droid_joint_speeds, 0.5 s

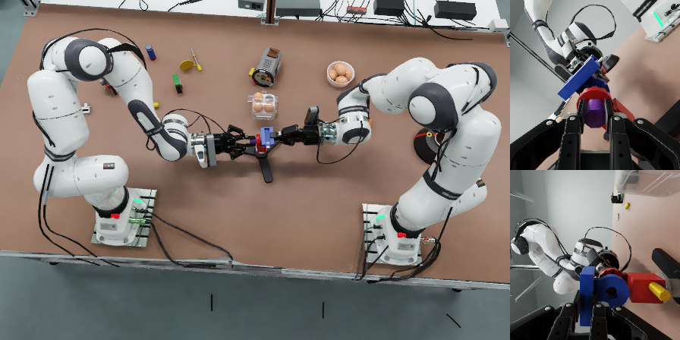R joints 23 23 13 -146 117 99 -83, 260 -35 173, -11 99 2, 1 2 -100, 17. L joints 13 43 -46 -149 -126 111 -117, 254 42 136, 12 -99 3, -68 -10 -72, 26. Camera -302 10 1276, 36 1 -93, 6 -100 1

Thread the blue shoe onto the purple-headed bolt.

[0.00, 0.01, 0.01, 0.01, 0.00, 0.01, 0.00, 0.99, 0.00, 0.01, 0.00, 0.01, 0.01, -0.02, 0.00, 1.00]
